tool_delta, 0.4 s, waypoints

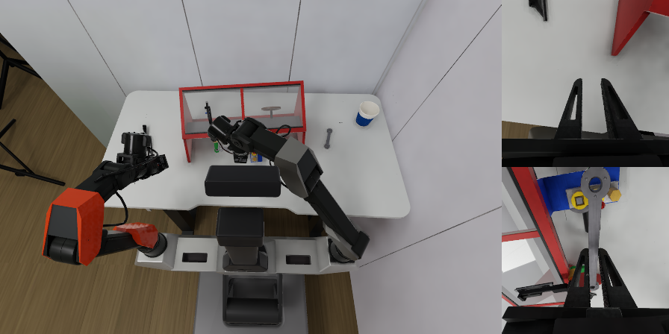R -48 767 497, -2 88 47, -6 47 -88, 11. L -324 768 442, 1 78 62, 97 -17 19, 21. Camera 892, -1 87 48, 100 2 0

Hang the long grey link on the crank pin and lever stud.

R480506497503499503489 L500500500500500500499
